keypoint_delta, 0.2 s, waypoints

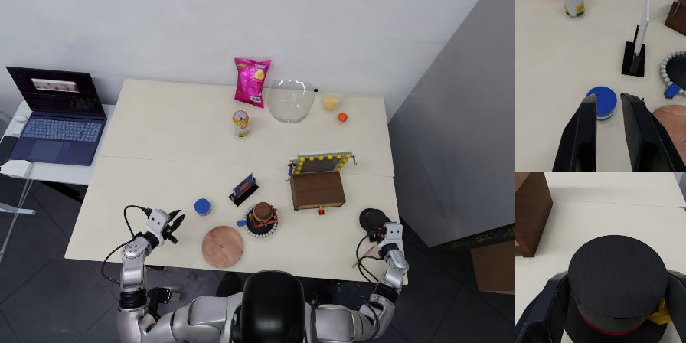R 430 943 233, -8 36 93, 100 0 8, 62. L -228 826 218, 53 42 74, 81 0 -58, 17. Camera 1001, 1 92 40, 100 -1 0

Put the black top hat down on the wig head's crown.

R501485501541496505460496498 L500500500504500497496500503
